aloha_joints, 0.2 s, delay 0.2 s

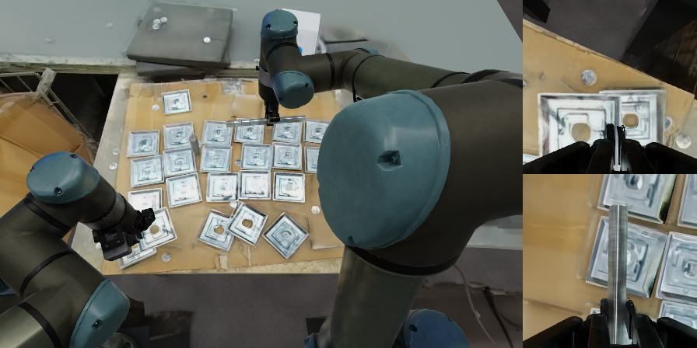R joints 96 -63 97 -125 -90 -85, 597 -105 58, 0 0 -100, -100 -3 0, 20. L joints 50 -115 148 -123 -90 -59, 276 246 74, 0 1 -100, -33 95 0, 4. Camera 74 1 752, 44 -8 -89, -10 -99 4
[0.872, -2.012, 2.583, -2.155, -1.574, -1.023, 0.05, 1.680, -1.099, 1.700, -2.178, -1.571, -1.478, 0.23]

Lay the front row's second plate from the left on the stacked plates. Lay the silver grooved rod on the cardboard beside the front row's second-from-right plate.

[0.976, -2.081, 2.613, -2.115, -1.578, -0.934, 0.00, 1.637, -1.352, 2.068, -2.294, -1.572, -1.685, 0.00]
